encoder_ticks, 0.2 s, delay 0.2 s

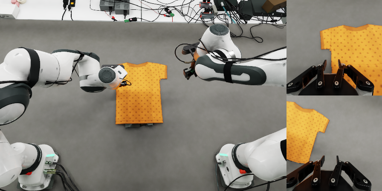R joints 30 -3 -3 -138 -1 134 9, 418 -294 188, -1 0 -100, 35 -94 0, 49. L joints -46 22 4 -131 43 162 -85, 424 142 50, 32 1 -95, 3 -100 1, 49. Camera -49 4 1023, 39 -3 -92, -1 -100 3
2394,2011,2015,473,2039,3577,2155,49,1522,2304,2092,556,2533,3895,1081,49

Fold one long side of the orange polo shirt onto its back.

2395,2012,2015,474,2041,3580,2155,49,1520,2321,2101,562,2542,3905,1072,49
